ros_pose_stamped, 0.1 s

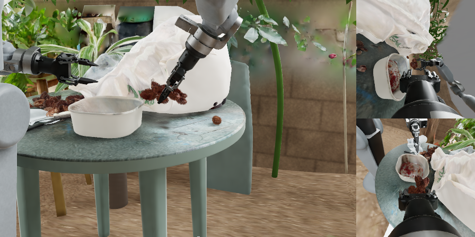R 400 -335 108, 6 59 -81, 98 13 17, 70. L 372 -128 173, 23 -96 -15, -20 -20 96, 53. Camera -605 -702 359, 91 29 -29, 30 -95 0
right_pose: {position: {x: 0.4002, y: -0.3350, z: 0.1080}, orientation: {x: -0.608, y: -0.731, z: -0.259, w: 0.172}}
right_gripper: {position: 0.0696}
left_pose: {position: {x: 0.3718, y: -0.1276, z: 0.1728}, orientation: {x: 0.757, y: -0.005, z: 0.155, w: 0.634}}
left_gripper: {position: 0.0526}

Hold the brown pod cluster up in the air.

right_pose: {position: {x: 0.3880, y: -0.3183, z: 0.1277}, orientation: {x: -0.603, y: -0.732, z: -0.276, w: 0.156}}
right_gripper: {position: 0.0283}
left_pose: {position: {x: 0.3699, y: -0.1313, z: 0.1694}, orientation: {x: 0.756, y: -0.005, z: 0.151, w: 0.637}}
left_gripper: {position: 0.0519}
